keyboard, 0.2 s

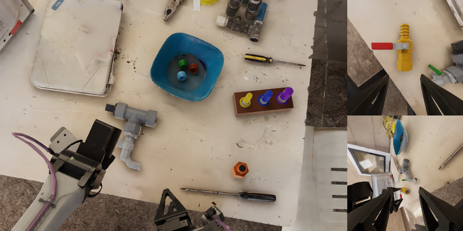R -6 858 22, -21 45 87, 24 89 -39, 52. L -205 916 109, -24 95 21, 66 1 75, 60. Camera 990, 0 97 24, 100 0 0

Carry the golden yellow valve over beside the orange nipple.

L> a3 f15 w3
